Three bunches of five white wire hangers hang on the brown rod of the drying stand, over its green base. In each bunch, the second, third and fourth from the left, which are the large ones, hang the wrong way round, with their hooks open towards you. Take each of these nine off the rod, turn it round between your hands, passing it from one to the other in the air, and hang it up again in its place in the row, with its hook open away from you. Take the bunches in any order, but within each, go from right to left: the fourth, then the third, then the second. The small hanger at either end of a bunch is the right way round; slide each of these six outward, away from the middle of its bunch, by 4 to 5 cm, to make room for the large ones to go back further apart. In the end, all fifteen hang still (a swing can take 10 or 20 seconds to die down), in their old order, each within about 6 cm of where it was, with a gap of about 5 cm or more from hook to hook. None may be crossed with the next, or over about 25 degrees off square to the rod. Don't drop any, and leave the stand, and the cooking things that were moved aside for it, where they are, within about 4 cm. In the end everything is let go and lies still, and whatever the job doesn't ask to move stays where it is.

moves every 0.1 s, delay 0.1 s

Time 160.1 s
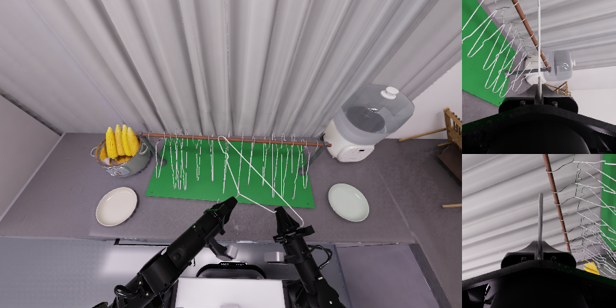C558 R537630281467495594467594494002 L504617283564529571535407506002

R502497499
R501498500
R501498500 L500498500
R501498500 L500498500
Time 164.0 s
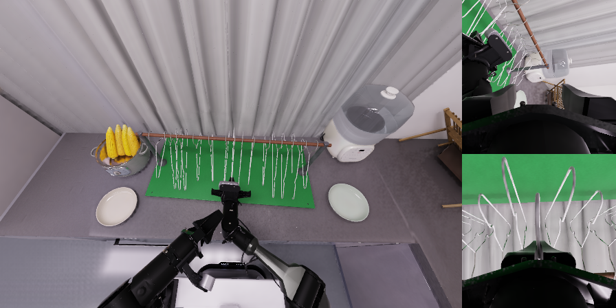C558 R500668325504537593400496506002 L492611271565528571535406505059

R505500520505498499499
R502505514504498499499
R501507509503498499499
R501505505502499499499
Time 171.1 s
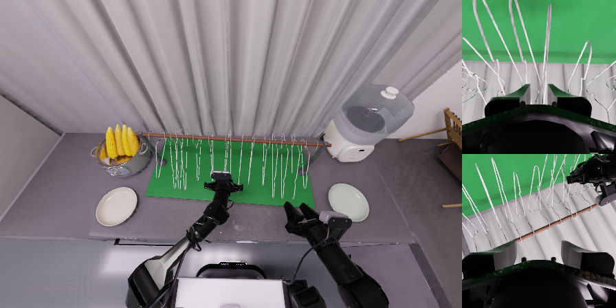C558 R549627285474541587411455494059 L494671327508556583400502508021

R496493506504499502500 L483480499504497502500
R499495503 L484482499503497502500
R501497500 L487485498502498501500
L492493498
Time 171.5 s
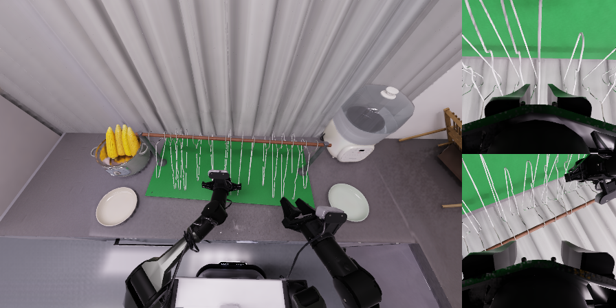C558 R547626287473538588412454492059 L491666328505553584400501506021

L497498499
hold
L500503500
L501503500
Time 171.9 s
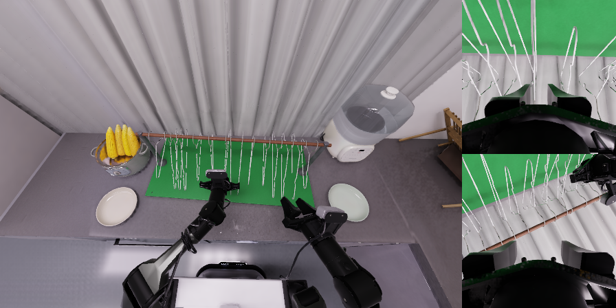C558 R547626288473538588411454493059 L490665327505553585400501505021

L501503500
L501503500
L501502500
L501502500
L501502500
L500502500
L500502500
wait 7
L502502501
L503504502
L506511504
L508516506500501500500
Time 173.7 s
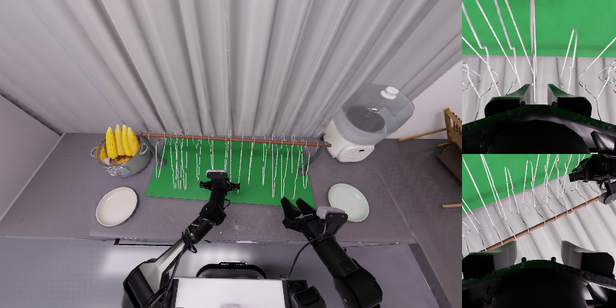C558 R548626287473538588411454492060 L490667328504554584400500505021

L509522510500502500500
L510526512
L507524513
L504521513
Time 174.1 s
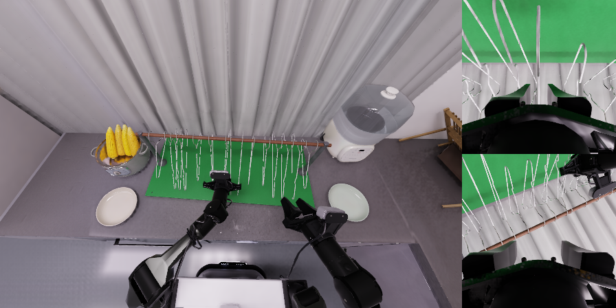C558 R548626287473538588411454492060 L492674330505555584400499507021

L502513510
L501507507
L501501503
L500498501
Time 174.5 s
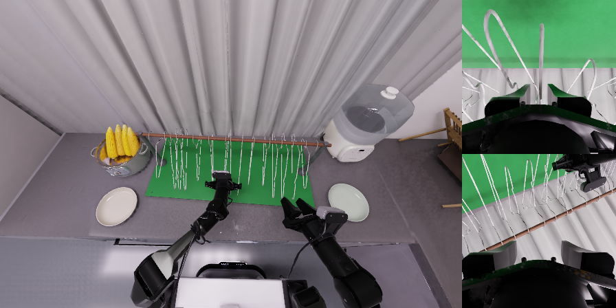C558 R548626287473538588411454492060 L493680333506554584400499507021

L500497500
L500497500
L500496500
L500496500
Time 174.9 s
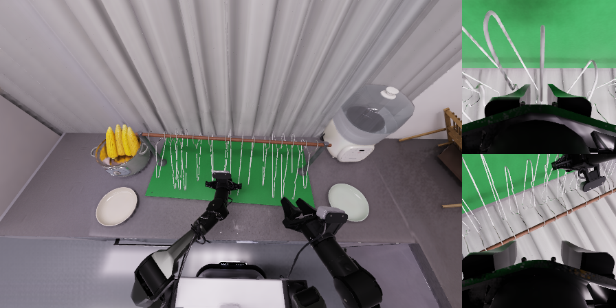C558 R548626287473538588411454492060 L493681333506554584400499507021

L500497500
L500497500
L500497500
L500498500
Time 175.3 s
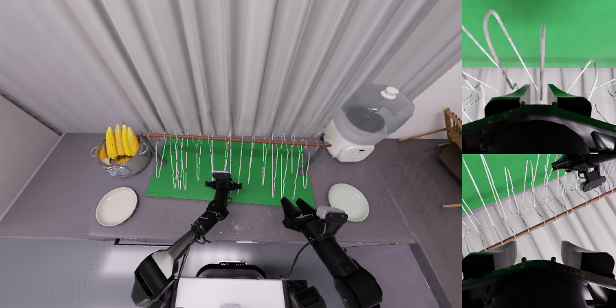C558 R548626287473538588411454492060 L493680333506554584400500507021

L500498500
L500498500
L500498500
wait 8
L500499500500500500479
L500499500500500500479
L500499500500500500492
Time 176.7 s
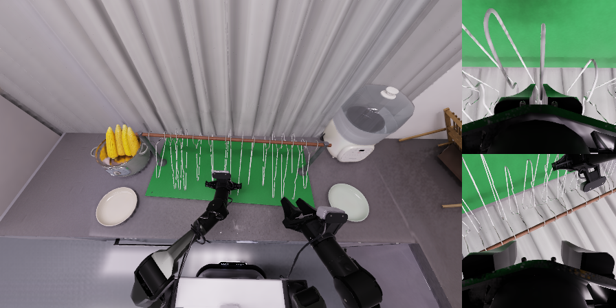C558 R548626287473538588411454492060 L493680333506554584400500507005

hold
hold
hold
R497499499 L500495500
R495499499500500502500 L501491500500501499499
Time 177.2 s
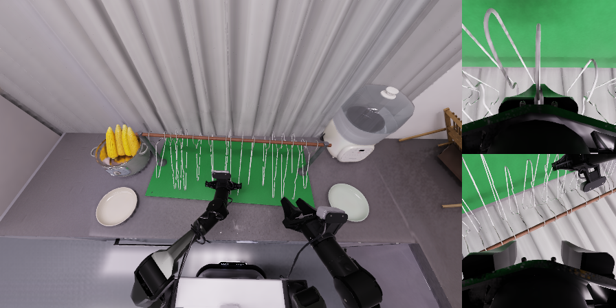C558 R548626287473538588411454493060 L493680333506554584400500507002

R485496496498498507500 L501486501
R476494493497497511500 L500484502
R460488487495495519500 L498480504
R449484484493494524500 L497478505498499500499
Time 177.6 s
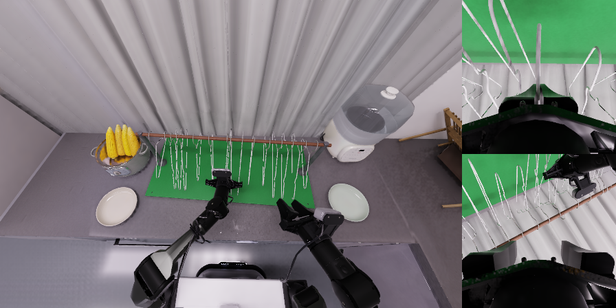C558 R540624284465537586417445490060 L494674334507553584400501508002

R438480480489493530500 L496479507496499500499
R432478477486493533500 L496482508495499500499
R435478477485494532500 L497489509495500500499
R442478479486496530500 L498493510495500500499
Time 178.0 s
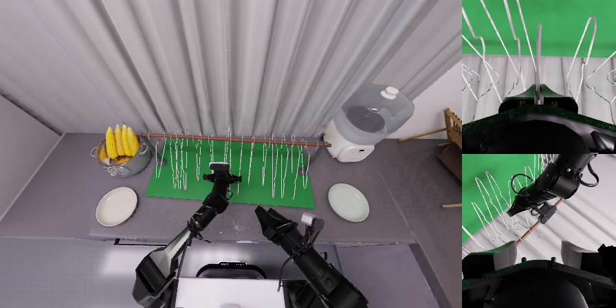C558 R518618276445533577443418494060 L492666337506556583400502506002

R456481484488498523500 L500498511495501500499
R466483489491499519500 L501501512494501500499
R479487494496500512500 L502513512494501500499
R488490497499501507500 L503522512493500500499
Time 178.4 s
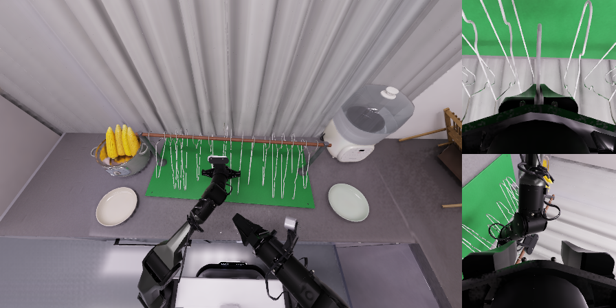C558 R506614271436530571462408505060 L491665340505560580400501506002

R495491500501501503500 L504528508496500499499
R499491502503501501500 L505529504
R501493502503502500500 L505528499
R502494502503501500500 L505523497502501498499
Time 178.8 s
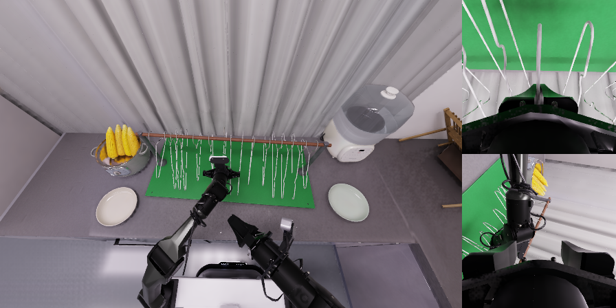C558 R503613270435529570466406507060 L490675341503566575400500504002

R502494503503501500500 L505517493504501497499
R502494502503501499500 L504513491504501497499
R501495502503501499500 L505511485504502498499
R501496502 L507511481504502499499
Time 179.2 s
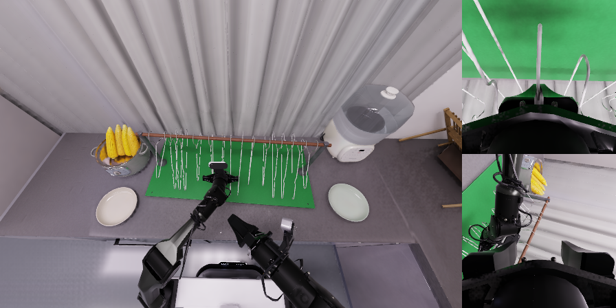C558 R503612270435528571466406507060 L488683339501565576400500502002

L506509476504502499499
L505508472504502499499
L501505464503501501499
L498503457503501503499
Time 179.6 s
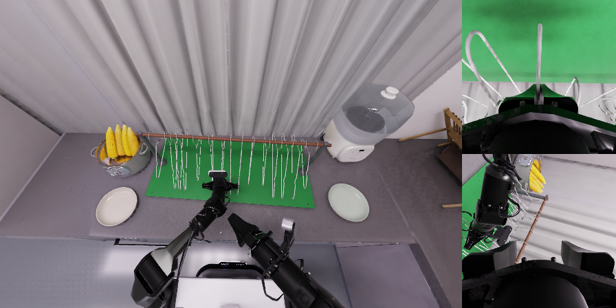C558 R503612271436527572466406505060 L488686330501563578400499502002

L493495451503505506499
L486490449503508508499
L480482448504510509499
L476478448505511510499
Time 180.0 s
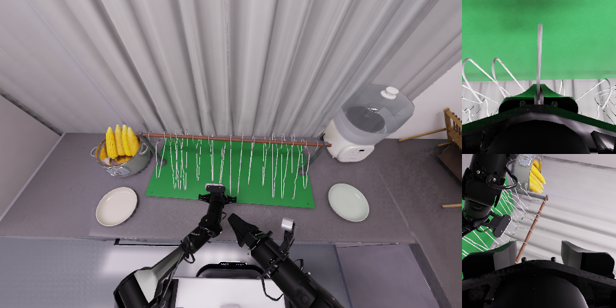C558 R503612271436527572466406505060 L484680313505559581401495509002

L473477449506514513499
L469479450508515517499
L464482454511517524499
L460485458513518530499
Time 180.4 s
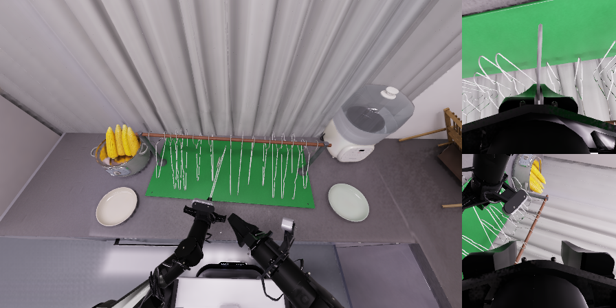C558 R503612271436527572466406505060 L475667296513551585405483525002

L459485466516518535499
L461484471519518537499
L469479481523516537499
L477475488526515536499
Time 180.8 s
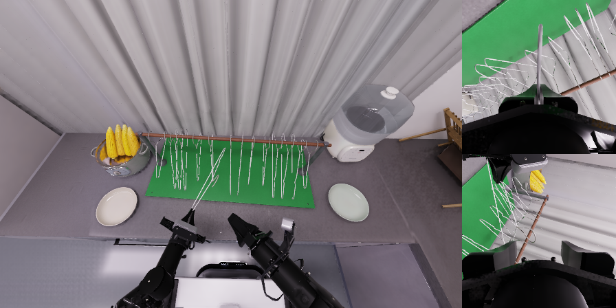C558 R503612271436527572466406505060 L460655283518534592422448534002

L488471498527513535499
L497468504528512533499
L504467508526509530499
L509468509524508527499
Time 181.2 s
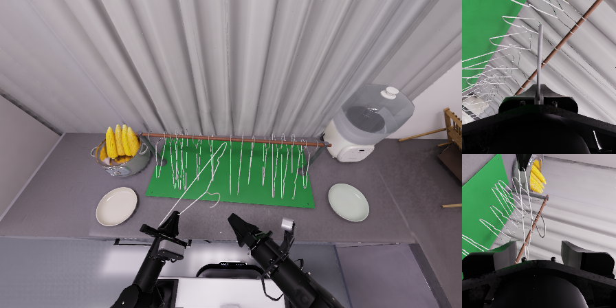C558 R503612271436527572466406505060 L453639281523507597446418519002

L512478509517506522499
L513486509512504518499
L513495509506503512499
L511501510502501508499
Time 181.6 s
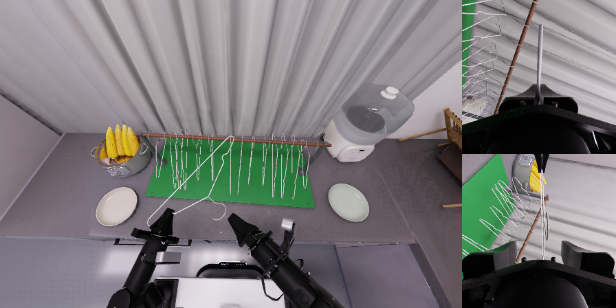C558 R503612271436527572466406505060 L453628280529491595463407502002

L510508512498500505499
L510512513496500503499
L510514514495499503499
L510514514495499503499
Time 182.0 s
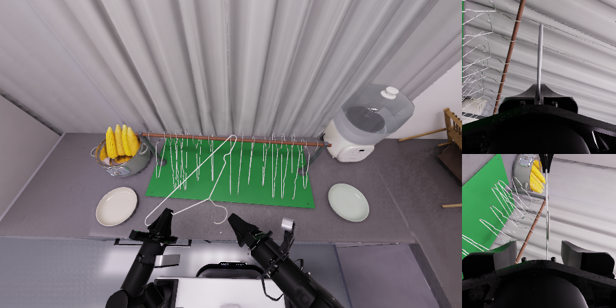C558 R503612271436527572466406505060 L453627279530488595465406500002

L510515514495499502499
L509515514494499502499
L509514512495499502499
L507512510496499502499
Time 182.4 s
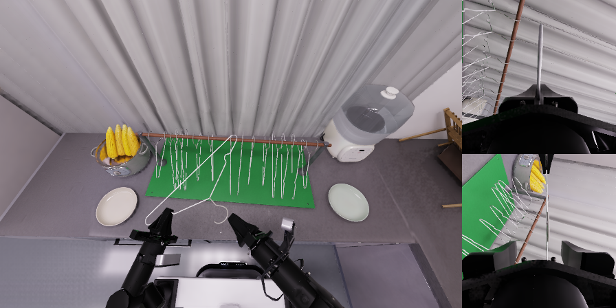C558 R503612271436527572466406505060 L454627280530489595466406500002

L503508507497499500499
L501504503
hold
hold
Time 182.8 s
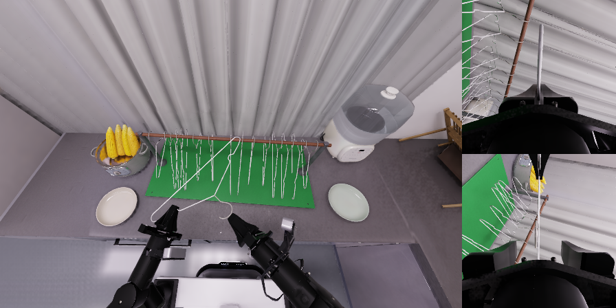C558 R503612271436527572466406505060 L456630283530493595467406504002

hold
hold
hold
hold
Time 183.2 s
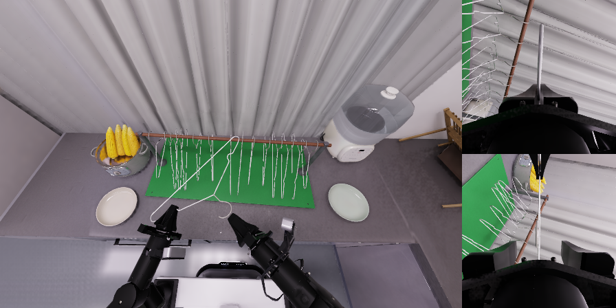C558 R504612271436527572466406505060 L456630283529493595467406503002

R500501502500501501500
R499502504
R494505510502502502500
R489508516502503502500
R483510524502503502500
R479510528
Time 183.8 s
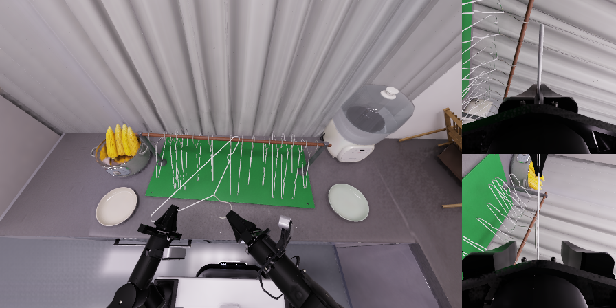C558 R501613275438525574467406504060 L456630283530493595467406503002

R480509526
R482506523
R488500515501500503466
R493495509501499503466
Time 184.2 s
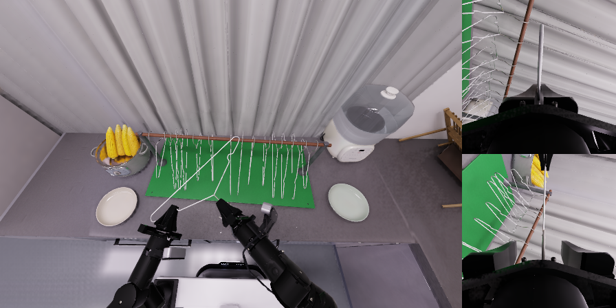C558 R495618282439527575465406505053 L456630283530493595467406503002

R499493503501499503460
R502492500501500503471
R503491498501500503485
R504494498
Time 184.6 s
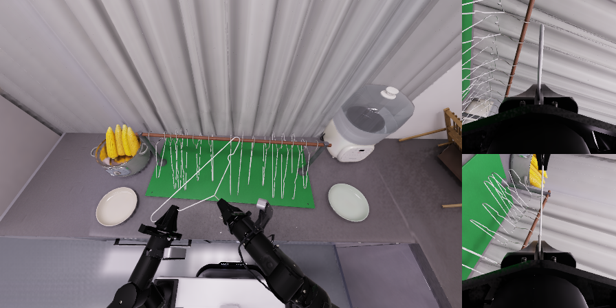C558 R493618284438526574466406504002 L456631283530493595467406504002

R504494498
R504494498
R504495499
R503495499
R503495499
R503496499
R503496499
R503496499
R503496499
R502497499
R502497500
R502498500
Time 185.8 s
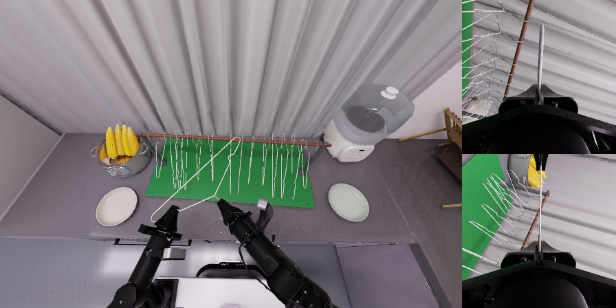C558 R493617284438525574467406505002 L456630282530493595467406504002

R501498500
R501499501 L499500500500500501540
L499501500500500501540
L500501499500500500540
R496503500 L502501498499501499528
R495504500 L503501494498501499514
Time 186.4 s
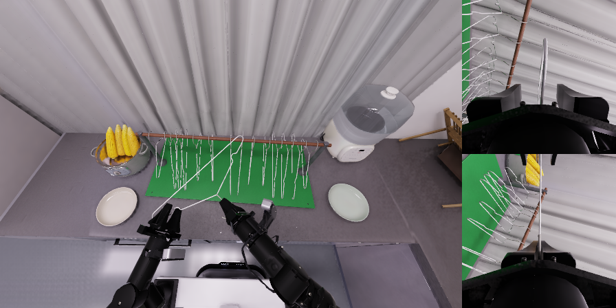C558 R495616284438524575468405504002 L455630282529492595468405502051

R495504500 L504501490
R495504500 L505500485
R496504500 L505498482
R497503500 L506498481
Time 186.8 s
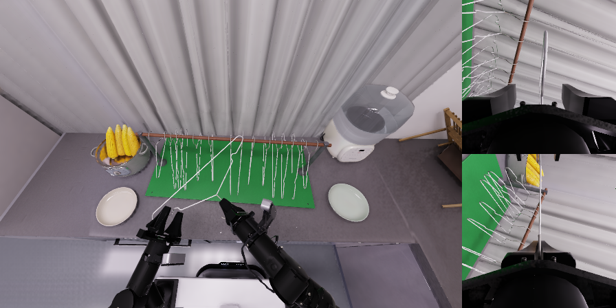C558 R494616284438524575468405504002 L457630278530494595468405504059

R498502500 L505497481500500499500
L504497485
L503495488
R500500500506498494499 L504494492503500501500
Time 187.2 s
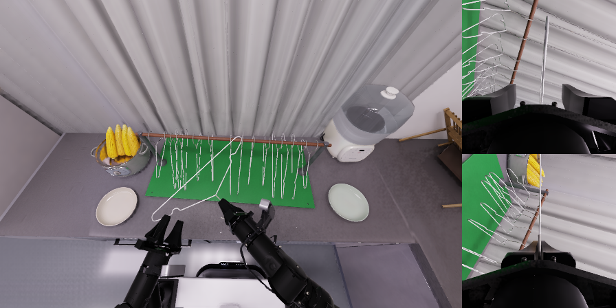C558 R494617284438525575467406504002 L457630273529496596466406506059

R500500500511496487499 L504494495503500501500
R500500500524492471499 L504494498504500501500
R501501501533490460499 L505494499504500501500
R501501501541487450499 L505494499504501502500
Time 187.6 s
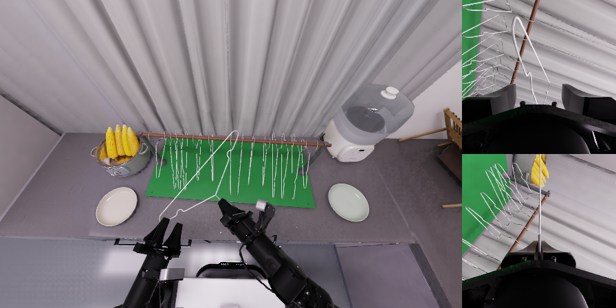C558 R493616284438524575451414487002 L457630271528496596465406507059

R501501501546486445499 L505494499504501502500
R501500501548485441499 L505495499504501502500
R501500501549485441499 L504497499503501501500
R501500501549485441499 L503498499
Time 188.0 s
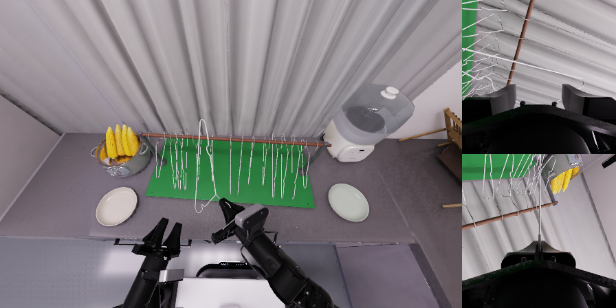C558 R493616284439523576421484441002 L457628271528493596466406503059

R501500501548485441499 L502501500
R501500500548485441499 L502502500
R501500500548486442499 L502502500
R500500500547486443499 L501502500
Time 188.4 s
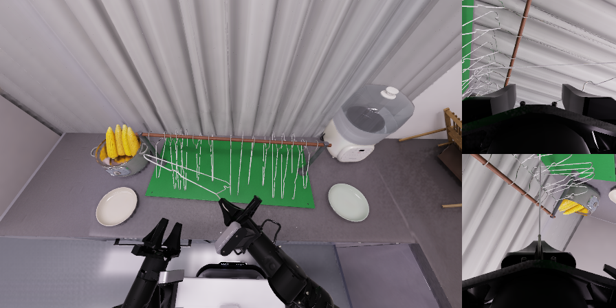C558 R493617283439521576451565442002 L457628271529492595465406503059

R500501500546486443499 L501502500
R499501499542487448499 L501502500
R499501499537488453499 L501502500
R499502499527491466499 L500502501
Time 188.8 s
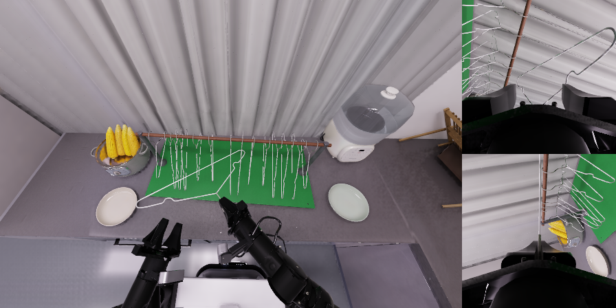C558 R493617284438521576504597477002 L457628271529492595465406503059

R499502499518494476499 L500501502
R500501499508497489499 L501500505500500501500
R500502499503498496499 L502498507
L503498511501501502500
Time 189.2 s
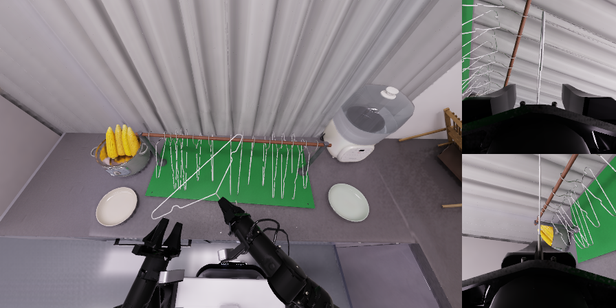C558 R493617284438521575531595500002 L457628272529492595466406502059

L504497513501501503500
L503497516
R501502499 L501498518
L499498518
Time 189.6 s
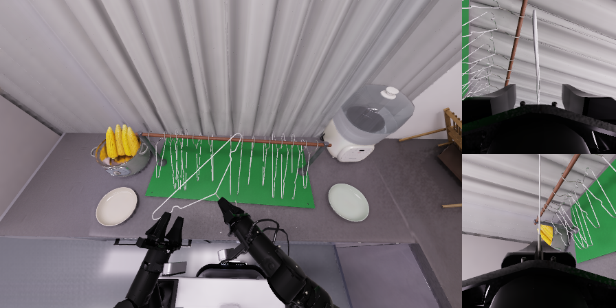C558 R493618284437521575532595500002 L458628277529491595470405500059

L498497517
R502498500 L497497515499502497500
R502498500 L497496513499501496500
R501498499 L497495508499501496500
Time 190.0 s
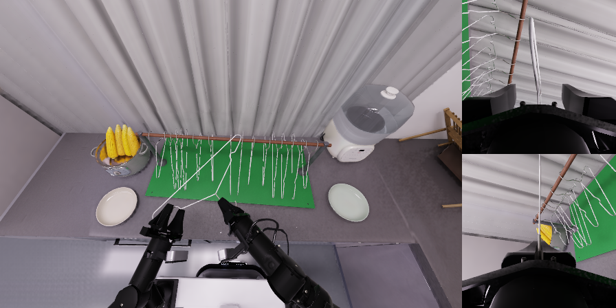C558 R493618284437521575531595499002 L458630283530492595473404501059

R501498499 L497494505499500495500
L496492502500500495460
L495491500500500495460
L495491499500500495460
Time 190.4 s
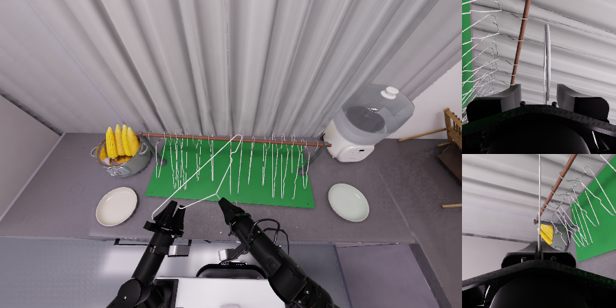C558 R493618284437521575530595499002 L458630285532493595474404502026

L495492499500500495474
L496493499499499495489
R500497500 L497495498499500495500
R500497500 L497495499499499496500
